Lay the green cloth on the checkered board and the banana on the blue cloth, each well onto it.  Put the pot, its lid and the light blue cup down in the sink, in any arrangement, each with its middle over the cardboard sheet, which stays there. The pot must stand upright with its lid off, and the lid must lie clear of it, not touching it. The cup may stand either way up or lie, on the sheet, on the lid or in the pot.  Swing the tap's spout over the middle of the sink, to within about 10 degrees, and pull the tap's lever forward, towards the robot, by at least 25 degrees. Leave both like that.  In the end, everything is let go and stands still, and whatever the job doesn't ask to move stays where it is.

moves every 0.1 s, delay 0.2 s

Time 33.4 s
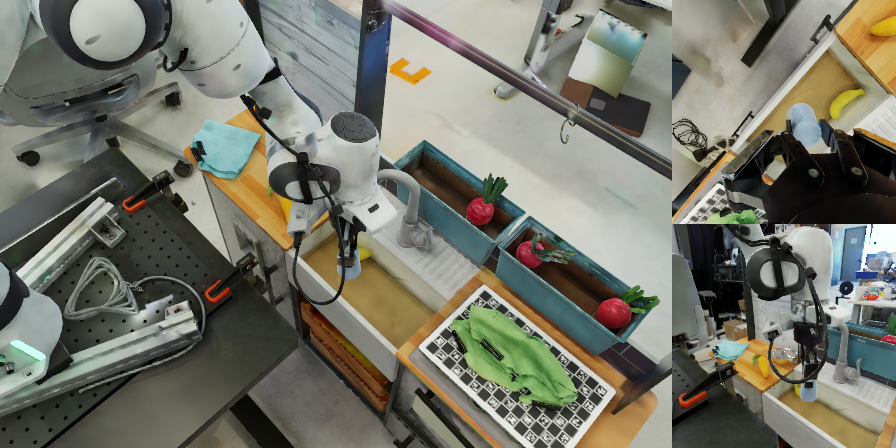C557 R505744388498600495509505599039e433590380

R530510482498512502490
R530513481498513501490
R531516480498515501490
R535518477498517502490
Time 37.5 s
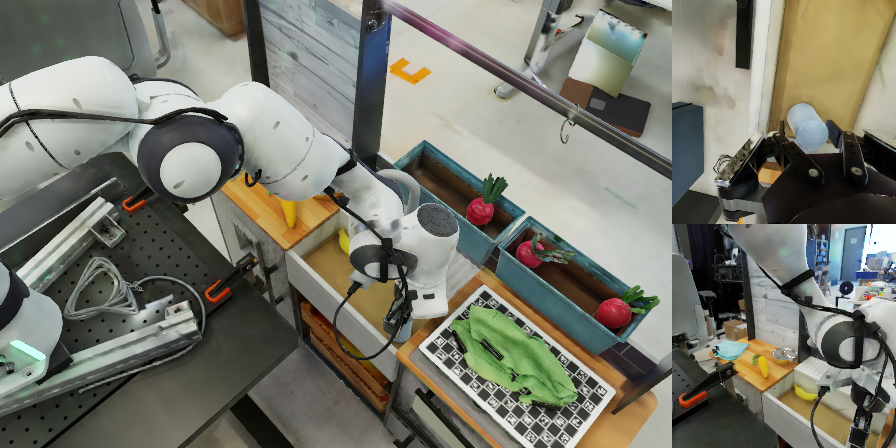C557 R532775366491599493559511580057e447632368

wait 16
R500492501
R499484501
R497472505501500499500
R493462508502500499500
R484466519505501497500
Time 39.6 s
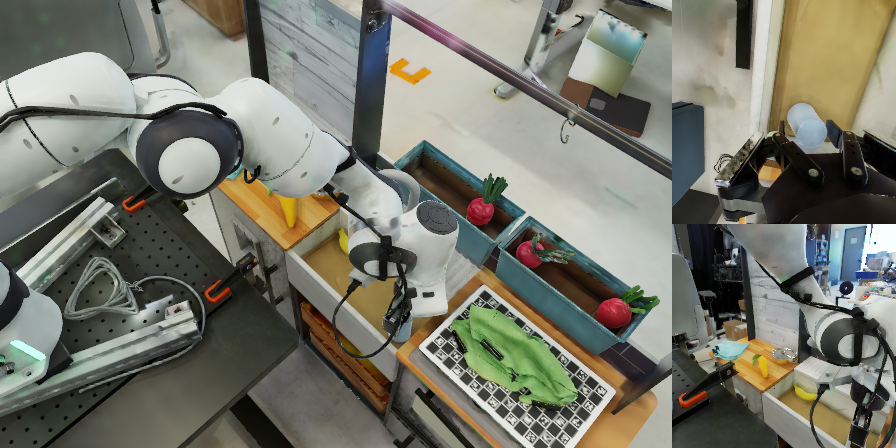C557 R532772366492599493560510580057e447628369

R476474529508502495500
R471483532509502495500
R467491534510502494500
R467493534511502494500
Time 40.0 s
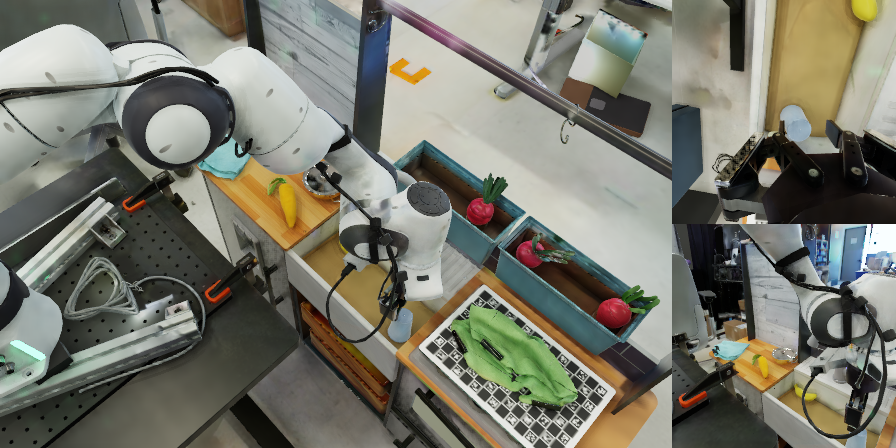C557 R529763374498600498562503579057e446618372

R470494533511503494500
R471495533511503493480
R473496533512503493480
R475497531512503493484
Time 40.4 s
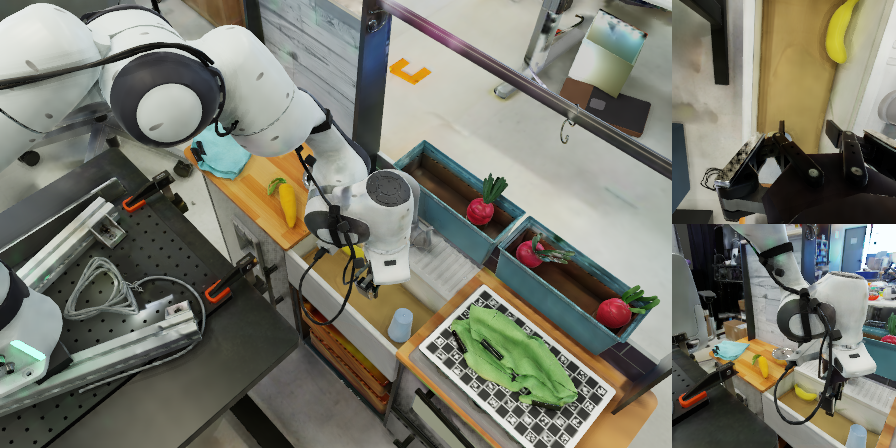C557 R520763387505600507564491577053e444611374

R477500530512503493494
R480501528512504493500
R482502525511504494500
R490503514508504496500
